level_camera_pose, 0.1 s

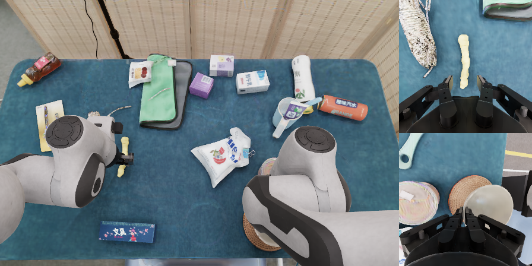R 205 753 85, 0 97 -23, 0 -23 -97, 4. L -252 777 209, 0 100 9, 100 0 -3, 49. Camera 834, 0 93 37, 100 0 0
R551688271500597477500477403004 L437694302500600509600500497049

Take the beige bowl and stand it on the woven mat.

R551689272500597477500477403000 L437695302500600509600500498049
